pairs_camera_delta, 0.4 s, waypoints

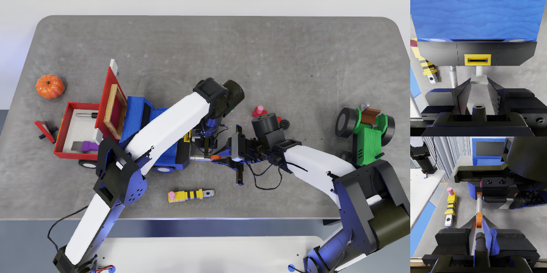R 29 64 820, -83 20 52, 4 -91 41, 13. L 1 7 835, -8 38 92, 4 -92 39, 34. Camera 835, 1 -41 -91

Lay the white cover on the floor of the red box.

R: position x=+1 y=+0 z=+1 rotation rx=+0.1 ry=-0.8 rz=-0.2 grip=-13 | L: position x=+6 y=+4 z=+0 rotation rx=-0.7 ry=-0.1 rz=+0.0 grip=-34
